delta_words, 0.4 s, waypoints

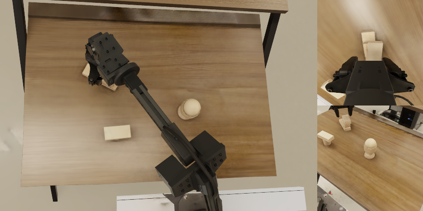R 6 710 221, 1 100 0, 51 0 86, 45. Camera 777, 18 96 20, 98 -19 0

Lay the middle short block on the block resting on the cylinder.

R right 2 down 4 away 11 tipaway 1 cw 1 tipleft 1 open 1
